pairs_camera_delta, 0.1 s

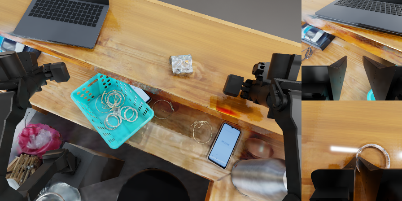R 326 -37 595, 16 -19 97, 96 28 -10, 2. L -372 -118 639, -10 -53 85, 99 -13 3, 31. Camera 779, 0 -35 -94

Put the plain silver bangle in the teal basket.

R: position x=-1 y=-2 z=-12 rotation rx=-0.1 ry=+0.1 rz=+0.1 grip=-2 | L: position x=+0 y=+0 z=+0 rotation rx=+0.0 ry=+0.0 rz=-0.1 grip=+1
